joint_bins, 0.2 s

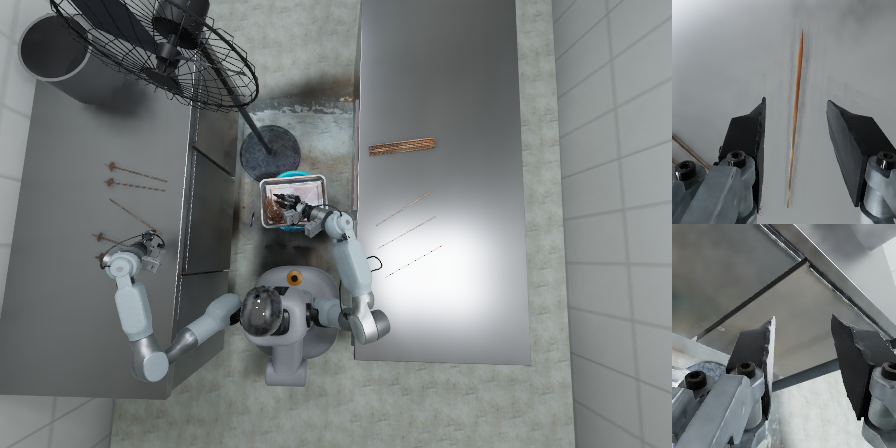R joints -60 -60 48 98 100 24 -44, 463 -8 955, 38 85 -36, 69 0 72, 29. L joints 27 60 -11 -99 -33 -37 70, 316 528 845, 44 25 -86, -82 50 -27, 31. Camera 238 -254 2109, 11 1 -99, 3 -100 0

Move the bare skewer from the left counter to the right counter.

128 128 128 128 128 128 128 82 132 122 130 131 136 130 122 65
